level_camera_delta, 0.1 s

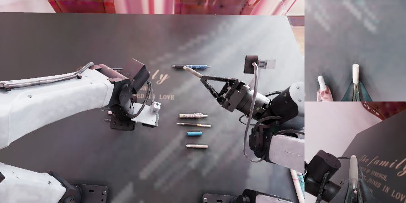R 127 383 234, -81 1 59, 39 75 53, 9. L -97 544 181, 0 100 1, -9 1 -100, 3. Camera 557, -3 91 42, 100 3 0

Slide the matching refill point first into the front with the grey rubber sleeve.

R500500500500500500491 L499483501501498499497
